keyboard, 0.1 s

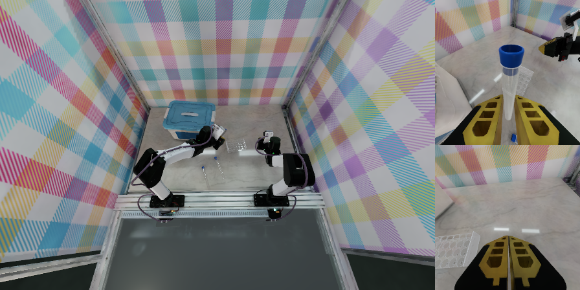R 280 877 559, -17 44 88, 98 13 12, 0. L 16 801 518, 63 54 56, 67 -1 -74, 14. Camera 963, -1 86 51, 100 2 0

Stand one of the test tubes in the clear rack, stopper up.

L> d13 r14 w11 i4 l4 x7
